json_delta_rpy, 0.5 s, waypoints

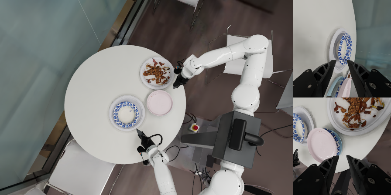R 317 -266 136, 18 31 -93, -47 -81 -35, 18. L 473 90 82, 71 -51 -49, 40 -28 87, 28. Camera 396 123 1346, 7 -21 -98, -95 -31 0

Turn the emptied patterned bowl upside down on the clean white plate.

{"right": {"position": {"x": -7.5, "y": -13.9, "z": 12.1}, "rotation": {"roll": 0.2, "pitch": -0.3, "yaw": 0.1}, "grip": 0.26}, "left": {"position": {"x": 0.0, "y": 0.0, "z": -0.1}, "rotation": {"roll": 0.1, "pitch": -0.1, "yaw": -0.1}}}
